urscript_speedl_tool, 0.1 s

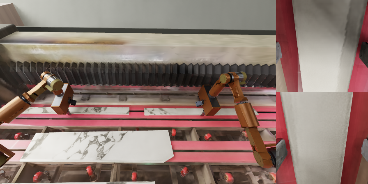R 400 628 533, 0 98 18, -1 -18 98, 65. L -407 630 535, -1 98 18, 2 18 -98, 66. Base. Camera 651, 1 67 74, 100 -1 0

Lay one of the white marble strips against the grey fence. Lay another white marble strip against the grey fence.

speedl(in_tool([-0.013, -0.007, -0.031, -0.74, -0.01, 0.02]), a=5) # right
rq_move(60) # right
speedl(in_tool([0.012, 0.002, -0.030, 0.72, 0.01, -0.04]), a=5) # left
rq_move(61) # left
set_base([0.000, 0.000, 0.00])
